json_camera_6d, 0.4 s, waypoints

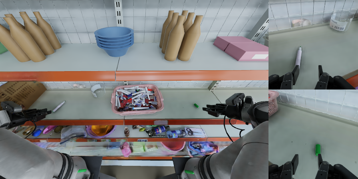R 487 123 644, -40 0 92, 87 -32 38, 45. L -577 145 634, 37 -11 92, 91 24 -33, 45. Camera 622, -1 -70 -71
{"right": {"position": [0.487, 0.123, 0.644], "rotation": [-0.291, -0.948, -0.125, 0.868, -0.317, 0.383], "gripper": 0.045}, "left": {"position": [-0.577, 0.145, 0.634], "rotation": [0.186, -0.965, -0.185, 0.911, 0.240, -0.335], "gripper": 0.045}}

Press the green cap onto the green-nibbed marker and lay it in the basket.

{"right": {"position": [0.500, 0.131, 0.654], "rotation": [-0.304, -0.950, -0.071, 0.895, -0.310, 0.319], "gripper": 0.045}, "left": {"position": [-0.596, 0.138, 0.655], "rotation": [0.203, -0.955, -0.217, 0.924, 0.260, -0.281], "gripper": 0.045}}
